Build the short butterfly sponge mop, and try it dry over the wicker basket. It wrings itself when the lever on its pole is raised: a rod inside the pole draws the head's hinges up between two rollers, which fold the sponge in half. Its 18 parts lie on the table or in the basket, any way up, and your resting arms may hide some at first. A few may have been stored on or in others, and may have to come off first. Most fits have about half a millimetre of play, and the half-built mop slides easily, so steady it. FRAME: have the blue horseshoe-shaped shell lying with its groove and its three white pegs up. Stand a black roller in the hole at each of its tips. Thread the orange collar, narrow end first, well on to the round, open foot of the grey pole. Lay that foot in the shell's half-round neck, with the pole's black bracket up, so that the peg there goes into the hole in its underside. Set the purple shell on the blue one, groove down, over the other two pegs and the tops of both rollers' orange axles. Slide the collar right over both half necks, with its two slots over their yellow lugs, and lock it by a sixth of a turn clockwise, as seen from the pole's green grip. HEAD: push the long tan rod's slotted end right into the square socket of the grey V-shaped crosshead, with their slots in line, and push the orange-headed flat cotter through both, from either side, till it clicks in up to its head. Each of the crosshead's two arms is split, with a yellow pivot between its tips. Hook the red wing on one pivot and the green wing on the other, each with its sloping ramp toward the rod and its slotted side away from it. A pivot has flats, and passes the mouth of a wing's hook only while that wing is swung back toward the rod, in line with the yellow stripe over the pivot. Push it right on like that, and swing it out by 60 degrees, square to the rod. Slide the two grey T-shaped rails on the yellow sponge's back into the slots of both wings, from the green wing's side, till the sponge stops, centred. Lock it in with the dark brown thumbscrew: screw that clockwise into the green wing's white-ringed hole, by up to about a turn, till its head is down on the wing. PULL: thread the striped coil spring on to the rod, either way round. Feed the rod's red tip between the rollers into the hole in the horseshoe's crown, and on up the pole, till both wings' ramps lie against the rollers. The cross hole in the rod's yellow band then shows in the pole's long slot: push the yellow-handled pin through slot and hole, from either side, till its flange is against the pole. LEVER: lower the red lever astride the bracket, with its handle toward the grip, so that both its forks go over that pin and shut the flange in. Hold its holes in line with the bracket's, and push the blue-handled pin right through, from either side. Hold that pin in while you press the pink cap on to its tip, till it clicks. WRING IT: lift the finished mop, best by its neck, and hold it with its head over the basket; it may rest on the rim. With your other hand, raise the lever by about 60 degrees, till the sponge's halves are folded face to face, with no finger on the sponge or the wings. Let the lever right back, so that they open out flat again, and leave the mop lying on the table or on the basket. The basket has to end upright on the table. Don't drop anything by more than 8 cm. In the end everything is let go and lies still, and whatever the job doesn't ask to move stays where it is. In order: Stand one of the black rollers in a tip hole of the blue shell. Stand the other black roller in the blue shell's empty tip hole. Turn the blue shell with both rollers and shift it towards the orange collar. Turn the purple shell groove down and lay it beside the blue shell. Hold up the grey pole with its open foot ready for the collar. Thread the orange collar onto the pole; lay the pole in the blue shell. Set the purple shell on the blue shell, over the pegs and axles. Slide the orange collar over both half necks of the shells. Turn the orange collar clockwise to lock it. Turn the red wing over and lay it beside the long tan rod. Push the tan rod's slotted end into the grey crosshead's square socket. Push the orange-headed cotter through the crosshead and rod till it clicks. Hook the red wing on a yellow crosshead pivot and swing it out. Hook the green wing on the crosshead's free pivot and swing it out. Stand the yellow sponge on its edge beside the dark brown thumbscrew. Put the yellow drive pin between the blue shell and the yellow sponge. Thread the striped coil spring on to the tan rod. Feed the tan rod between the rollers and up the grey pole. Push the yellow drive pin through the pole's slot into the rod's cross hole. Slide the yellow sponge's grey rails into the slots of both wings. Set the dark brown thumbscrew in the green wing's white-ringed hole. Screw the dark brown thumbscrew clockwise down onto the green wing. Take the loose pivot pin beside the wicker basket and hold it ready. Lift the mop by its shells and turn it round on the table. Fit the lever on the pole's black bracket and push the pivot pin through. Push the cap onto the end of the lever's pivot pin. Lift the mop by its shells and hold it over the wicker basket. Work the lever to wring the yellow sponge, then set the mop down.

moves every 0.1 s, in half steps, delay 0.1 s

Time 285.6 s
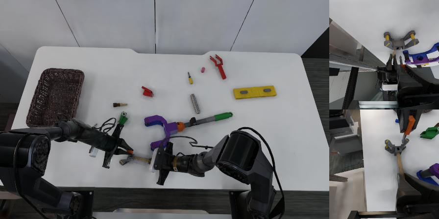C566 R491724290429569515522501597009 L472706296570570485523498597009

L496508493
L497506495
L497504497
hold
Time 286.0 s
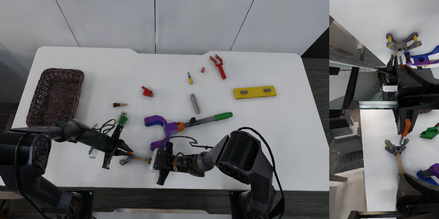C566 R491724290429569515522501597009 L471707295570570484522500598009

hold
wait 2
L500506500
L498510500500498500492
L499514502
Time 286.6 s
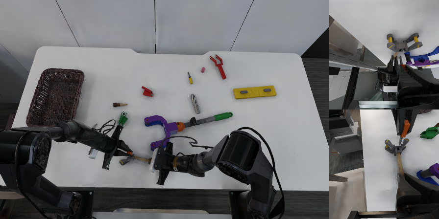C566 R491724290429569515522501597009 L471708294570570484522501598009

L499516502
L499516502500498502492
L499516502
L499510502
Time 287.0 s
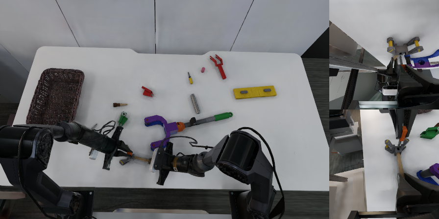C566 R491724290429569515522501597009 L470711295570570485521501598009

L500504500
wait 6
L500502502
L500502502500498500492
L500504502
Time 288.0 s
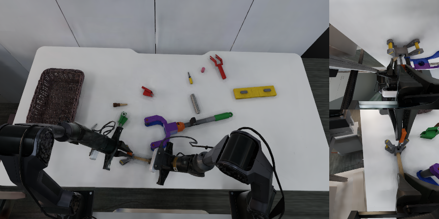C566 R491724290429569515522501597009 L470712295569570485520501598009

L500506502
L500508500
L500510500
L500506500
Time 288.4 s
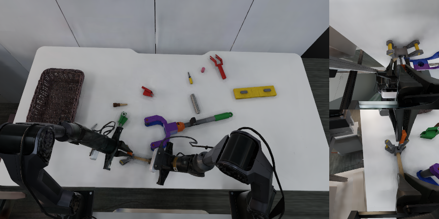C566 R491724290429569515522501597009 L470713295570570486520501598009

hold
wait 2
R498500500
R496500501
R494500501
